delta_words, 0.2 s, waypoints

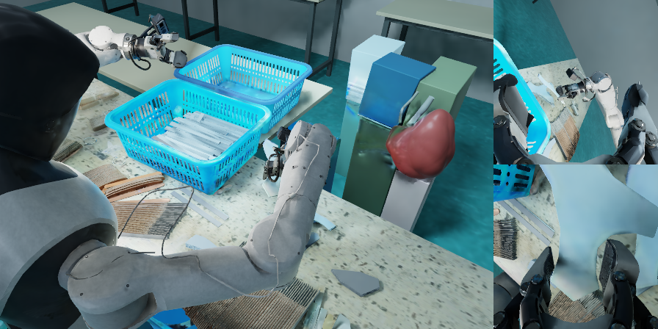R 77 730 813, -31 85 42, 91 39 -11, 55. L -202 456 1120, 99 1 -10, -5 -87 -50, 102. Camera 888, 0 64 77, 100 0 0

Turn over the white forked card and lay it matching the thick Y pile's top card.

R right 21 down 19 near 16 tipnear 2 tipright 6 close 18 L tipaway 0 open 1
